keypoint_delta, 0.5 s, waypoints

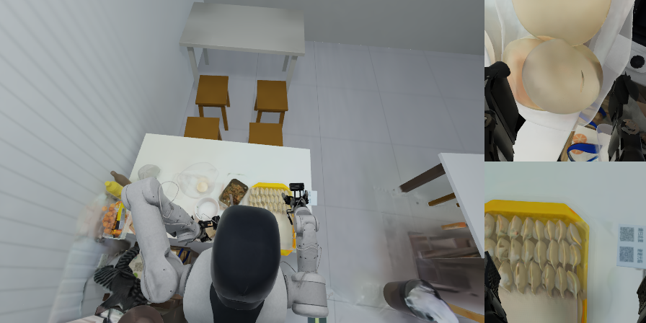R 301 1146 402, -1 58 81, 100 -3 3, 120. L -167 1278 218, 32 94 13, 25 5 -97, 74. Camera 1364, 2 89 46, 100 -2 0

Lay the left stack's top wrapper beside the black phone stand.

L500512500499500504501501495
